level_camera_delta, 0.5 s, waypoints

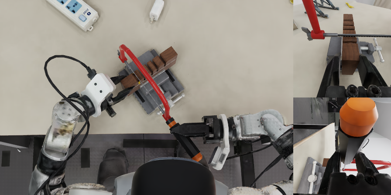R 67 816 103, -100 1 -5, -1 -100 0, 25. L -45 841 217, 75 39 54, 59 -1 -81, 26. Camera 934, 0 98 21, 100 0 0

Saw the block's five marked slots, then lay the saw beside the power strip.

R499523500498501500475 L500500500500500500474
